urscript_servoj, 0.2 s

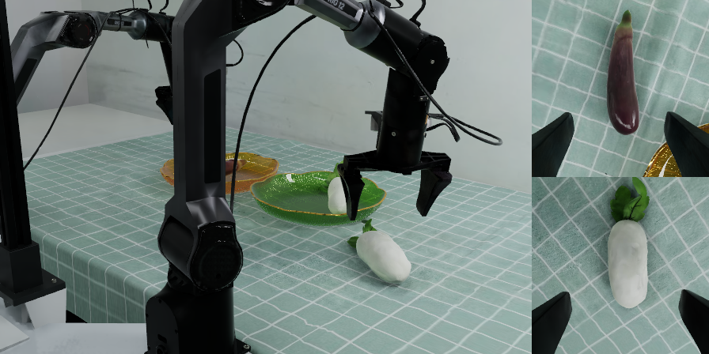R joints -15 95 -65 13 62 -76, 311 -331 104, 9 18 -98, 82 -57 -3, 98. L joints 6 128 -116 2 63 -17, 523 349 99, 29 8 -95, 35 -94 3, 83. Camera -415 -796 403, 69 66 -29, 69 -72 0
servoj([-0.2654, 1.6516, -1.1399, 0.2299, 1.0840, -1.3215]) # right
rq_move(11) # right
servoj([0.0975, 2.2286, -2.0190, 0.0427, 1.1063, -0.2886]) # left
rq_move(50) # left

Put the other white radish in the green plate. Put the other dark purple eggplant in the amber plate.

servoj([-0.2592, 1.6623, -1.1372, 0.2283, 1.0681, -1.3185]) # right
rq_move(9) # right
servoj([0.0961, 2.2378, -2.0244, 0.0458, 1.0989, -0.2927]) # left
rq_move(48) # left
